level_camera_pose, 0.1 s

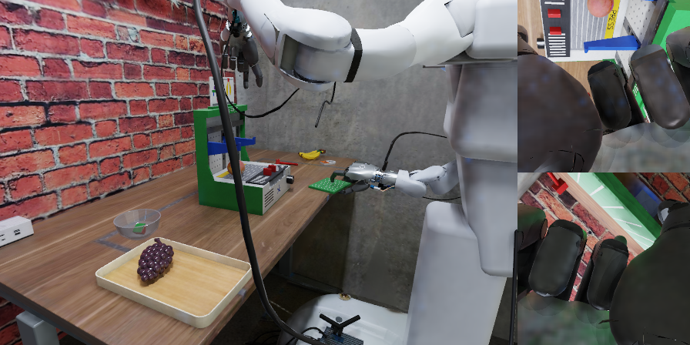R 319 409 1182, -57 67 48, 51 75 -43, 41, tips -22 -131 249, -20 -182 250, -3 -137 150, 18 -140 143, 34 -152 127. L -26 9 933, 11 99 -4, -50 9 86, 72, tips -55 125 240, -55 209 239, -19 146 142, 0 150 131, 19 159 122. Camera 418, 0 28 96, 100 0 0
R580602545443567548551575457041t500500500i500500500m500500500r500500500l500500500 L493502483511599496450509586072t500500500i500500500m500500500r500500500l500500500

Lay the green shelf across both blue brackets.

R579600546443567548551574457039 L493502483511599496450509586075i500499500
